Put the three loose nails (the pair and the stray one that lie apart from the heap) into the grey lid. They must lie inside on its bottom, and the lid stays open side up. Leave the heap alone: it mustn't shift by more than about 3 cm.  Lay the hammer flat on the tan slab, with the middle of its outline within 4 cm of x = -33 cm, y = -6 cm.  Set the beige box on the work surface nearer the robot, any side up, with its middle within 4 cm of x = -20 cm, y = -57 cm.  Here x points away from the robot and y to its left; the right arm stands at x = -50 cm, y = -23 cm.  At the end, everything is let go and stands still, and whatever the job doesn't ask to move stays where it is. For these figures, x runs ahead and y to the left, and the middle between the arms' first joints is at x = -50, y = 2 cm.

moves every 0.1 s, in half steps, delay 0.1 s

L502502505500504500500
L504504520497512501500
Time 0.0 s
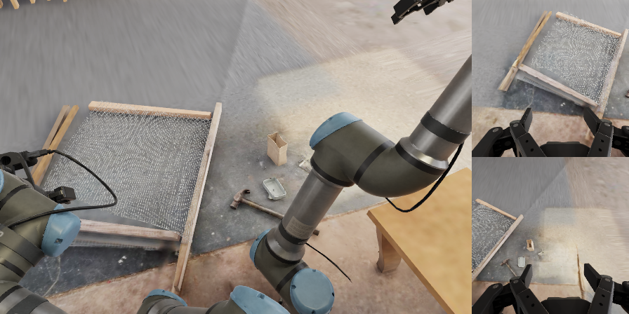C549 R603594448488585552593492535088 L386668360483588544593500537087

L511510543495526502500
L517516567492542503500
L530526591492554503500
L545538613491566505500
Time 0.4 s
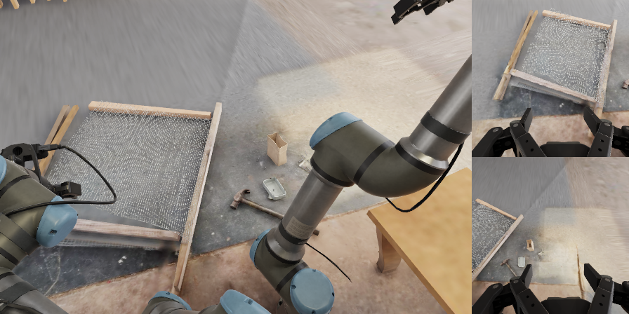C549 R603594448488585552593492535088 L388671368490589544598502519087

L567552630490576507500
L590566643488584508500
L619580652488590508500
L649596655490596507500
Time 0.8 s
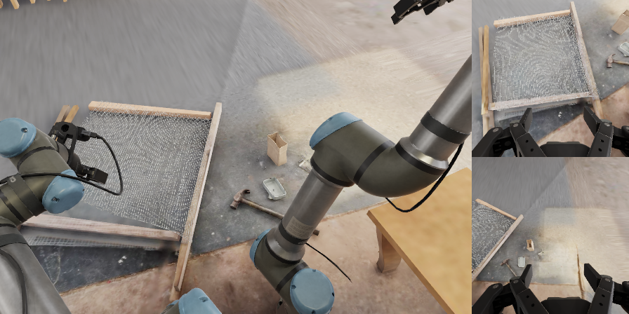C549 R603594448488585552593492535088 L402681392507592538595505470087

L681612648492600507500
L711626635492602507500
L735638611492600507500
L753648586492600507500
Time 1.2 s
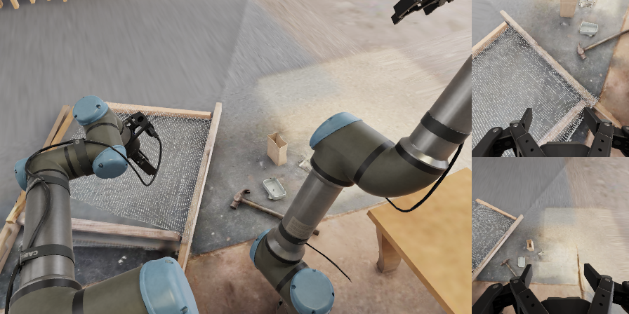C549 R603594448488585552593492535088 L436702418523595522558505419087

L759654554495596506500
L759656525495592506500
L747652495496584505500
L726640474497576503500
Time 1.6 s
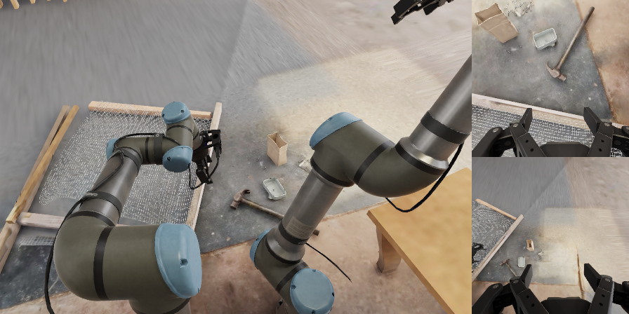C549 R603594448488585552593492535088 L483730428527596503500503400087

L695624460497566503500
L657604456497554501500
L617580462497540501500
L570550473500524500500
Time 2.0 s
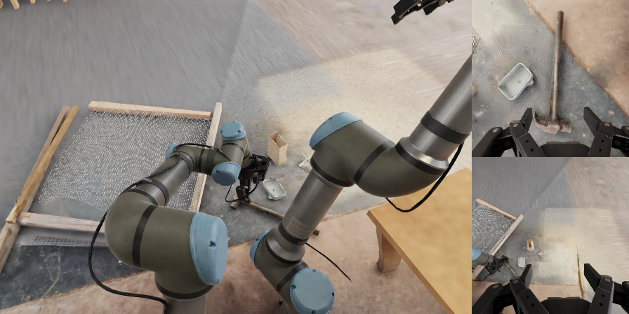C549 R603594448488585552593492535088 L517752421524597490461500408087

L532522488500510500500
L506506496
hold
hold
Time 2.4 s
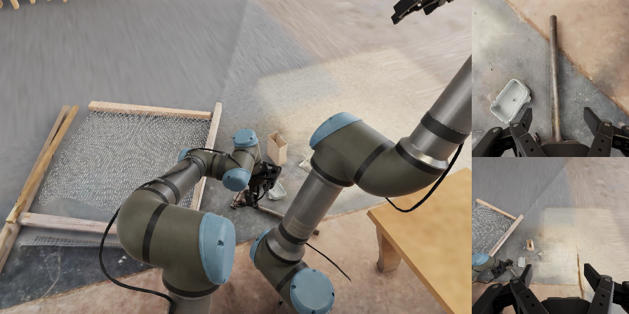C549 R603594448488585552593492535088 L524757418523597488454500411087

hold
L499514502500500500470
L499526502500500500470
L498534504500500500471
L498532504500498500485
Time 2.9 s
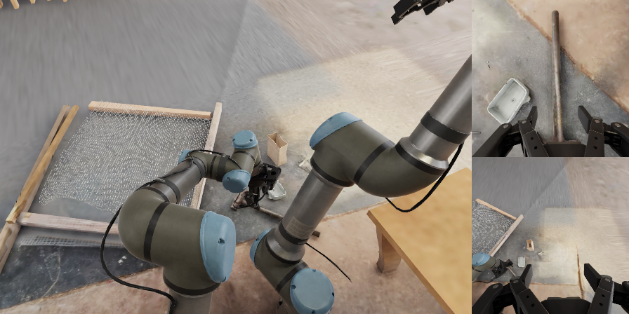C549 R603594448488585552593492535088 L523759418523597488454500411065

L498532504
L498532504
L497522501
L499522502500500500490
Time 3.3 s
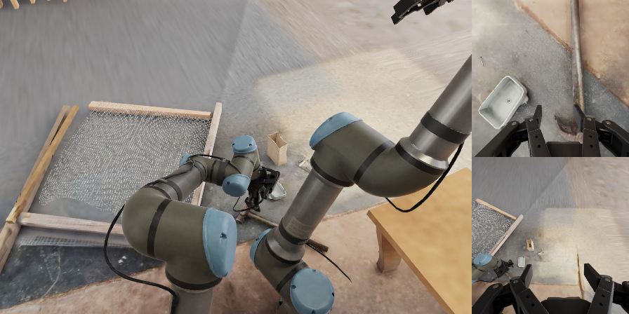C549 R603594448488585552593492535088 L523765419523597489455500411057

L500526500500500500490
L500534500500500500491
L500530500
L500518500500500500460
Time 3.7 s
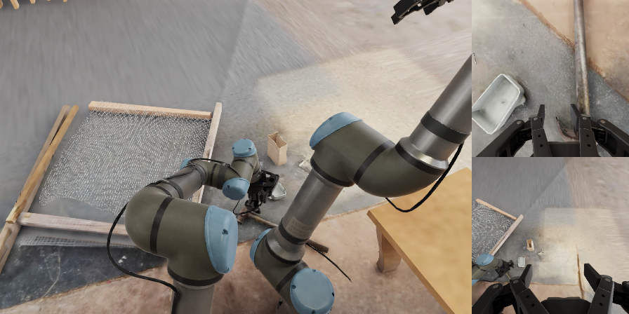C549 R603594448488585552593492535088 L523770419523597488455500411048

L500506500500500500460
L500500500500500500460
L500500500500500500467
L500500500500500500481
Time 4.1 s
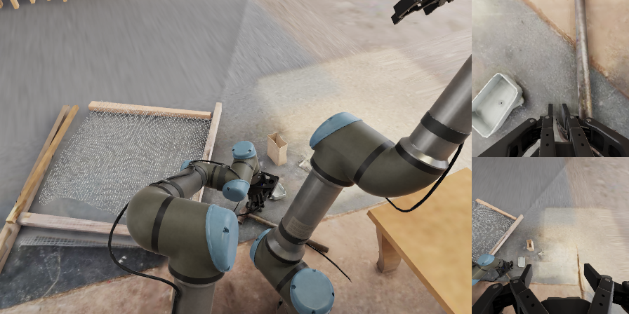C549 R603594448488585552593492535088 L523771419523597488455500411013

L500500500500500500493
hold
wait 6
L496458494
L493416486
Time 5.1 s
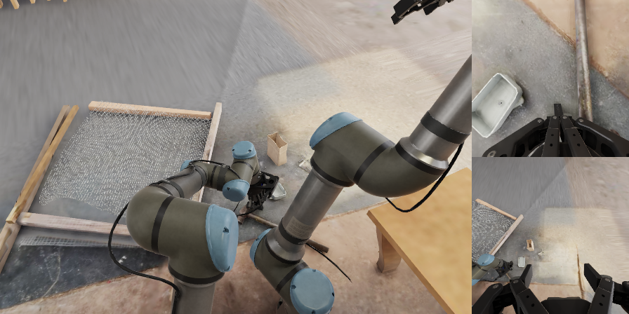C549 R603594448488585552593492535088 L523771418523597488455499411000

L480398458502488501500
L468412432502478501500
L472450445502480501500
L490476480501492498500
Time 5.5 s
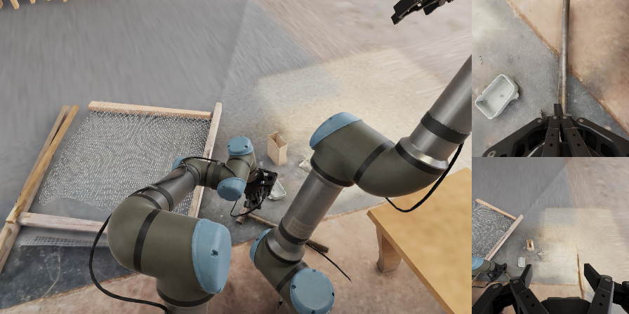C549 R603594448488585552593492535088 L519756410523597490462499407000

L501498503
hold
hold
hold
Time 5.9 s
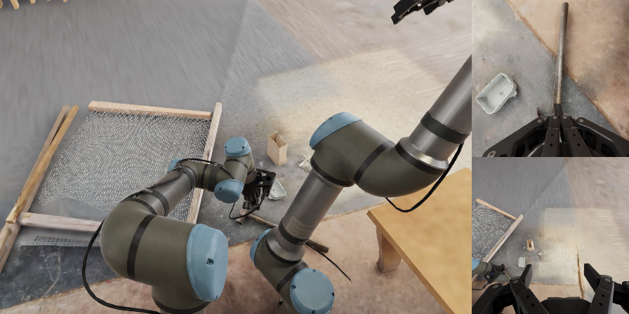C549 R603594448488585552593492535088 L518754409524597491464500407000

L507504494502502501540
L515506491502504501540
L521508488500506500540
L518506489500506500540
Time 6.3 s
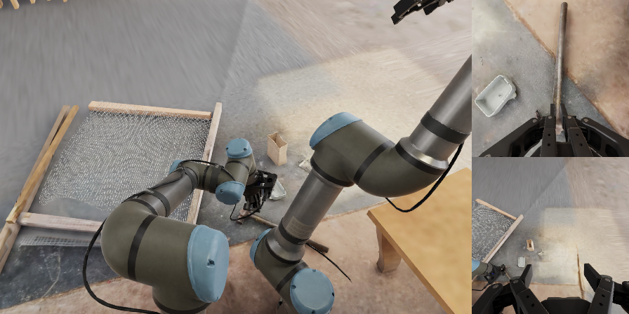C549 R603594448488585552593492535088 L520755408524597491463500407018

L518506491500506500538
L515506491500506500526
L514506493500504500515
L511502494
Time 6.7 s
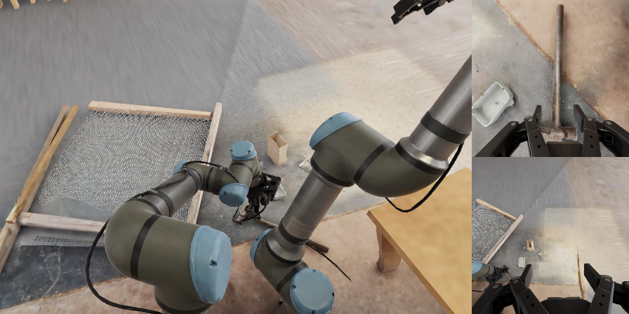C549 R603594448488585552593492535088 L522757406524597490460500408060

L511502494500502500500
L511504494
L511504494500504500500
L511502496
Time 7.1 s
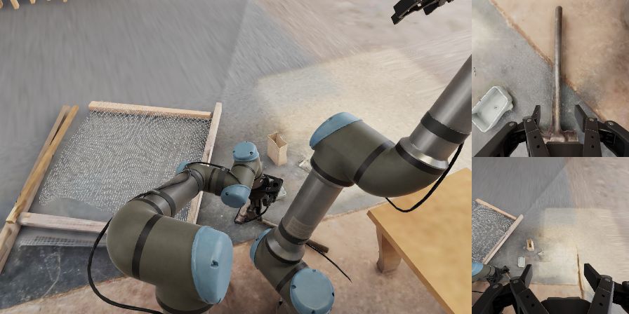C549 R603594448488585552593492535088 L524757405523597489459500409062

L509502495
L509502495
L509502495500502500500
L508502497
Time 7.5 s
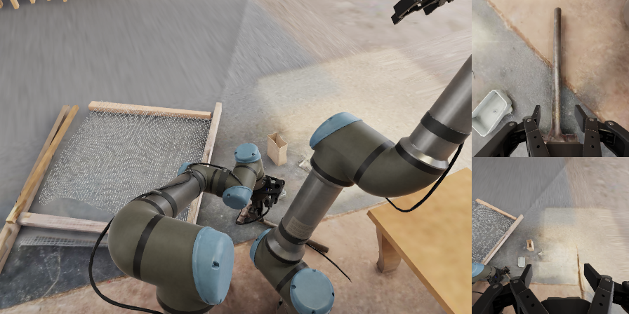C549 R603594448488585552593492535088 L525758404523597489458500409062

L506502496
L505502498
L506500496500502500500
L508502497
